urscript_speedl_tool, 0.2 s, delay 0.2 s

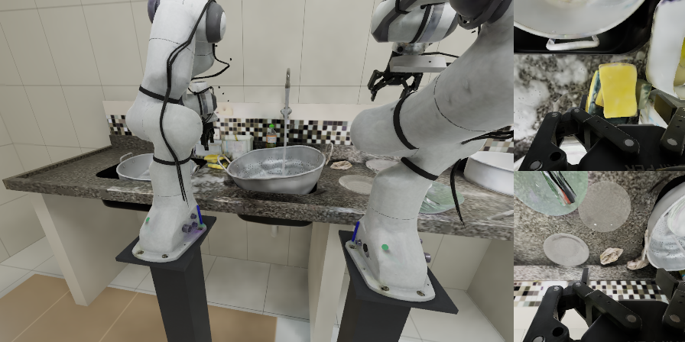R 460 55 813, 8 89 45, -98 -1 18, 88. L -265 325 1184, 2 98 21, 15 -21 97, 88. Camera 628, 0 37 93, 100 0 0

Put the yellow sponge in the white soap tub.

speedl(in_tool([0.000, 0.000, 0.000, 0.00, 0.00, 0.00]), a=5) # right
rq_move(0) # right
speedl(in_tool([0.000, 0.000, -0.002, 0.00, 0.00, 0.00]), a=5) # left
rq_move(0) # left
